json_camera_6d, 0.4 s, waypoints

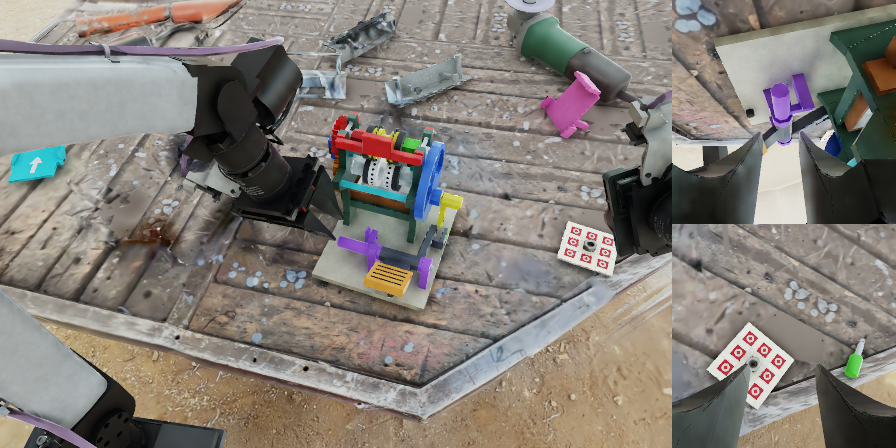R 357 -17 571, 3 -39 92, 93 -32 -17, 49. L -11 0 600, 39 49 78, 36 -86 36, 27. Camera 558, -8 -62 -78
{"right": {"position": [0.357, -0.017, 0.571], "rotation": [-0.360, -0.865, -0.350, 0.932, -0.321, -0.167], "gripper": 0.049}, "left": {"position": [-0.011, 0.000, 0.600], "rotation": [-0.845, -0.141, 0.516, 0.363, -0.860, 0.359], "gripper": 0.027}}

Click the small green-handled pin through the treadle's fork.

{"right": {"position": [0.436, 0.033, 0.604], "rotation": [-0.009, -0.903, -0.430, 0.951, 0.125, -0.283], "gripper": 0.050}, "left": {"position": [-0.011, 0.000, 0.600], "rotation": [-0.845, -0.130, 0.519, 0.357, -0.860, 0.365], "gripper": 0.027}}
